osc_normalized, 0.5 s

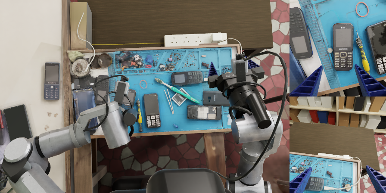R 438 -227 201, 80 11 -59, 15 -99 2, 103. L 305 123 56, 23 -6 -97, -23 -97 0, 62. Camera 225 52 1417, 9 -1 -100, -4 -100 0

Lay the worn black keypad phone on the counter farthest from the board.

[0.000, 0.000, 0.000, 0.000, 0.000, 0.000, -1.00, -0.019, -0.047, -0.048, -0.006, -0.031, -0.019, -0.21]
